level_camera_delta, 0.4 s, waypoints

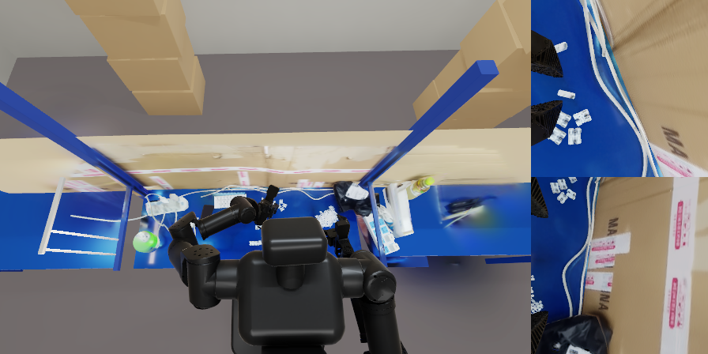R 271 1207 254, -14 59 79, 98 1 17, 95. L 22 1340 343, 18 89 43, 91 2 -42, 27. Camera 1390, -1 94 34, 100 1 0

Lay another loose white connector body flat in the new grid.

L515501498496431499501
